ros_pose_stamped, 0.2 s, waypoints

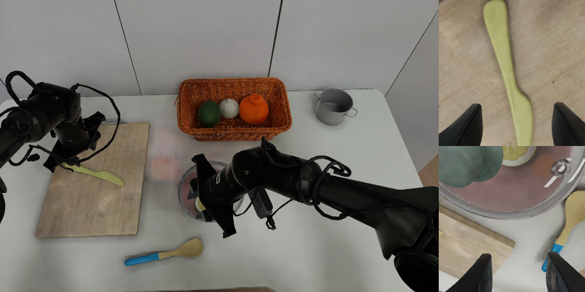R 273 18 133, 11 45 -89, -90 -34 -28, 35. L 427 293 110, 13 17 -98, 82 -57 2, 45. Camera 11 -11 750, 55 -3 -84, -5 -100 0
right_pose: {position: {x: 0.2725, y: 0.0176, z: 0.1332}, orientation: {x: -0.813, y: 0.531, z: 0.082, w: 0.225}}
right_gripper: {position: 0.0355}
left_pose: {position: {x: 0.4273, y: 0.2929, z: 0.1103}, orientation: {x: -0.879, y: -0.464, z: -0.099, w: 0.042}}
left_gripper: {position: 0.0449}

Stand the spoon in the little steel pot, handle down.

right_pose: {position: {x: 0.2154, y: 0.0590, z: 0.0876}, orientation: {x: -0.756, y: 0.619, z: 0.165, w: 0.135}}
right_gripper: {position: 0.0351}
left_pose: {position: {x: 0.4329, y: 0.3244, z: 0.1034}, orientation: {x: -0.832, y: -0.545, z: -0.087, w: 0.056}}
left_gripper: {position: 0.0448}
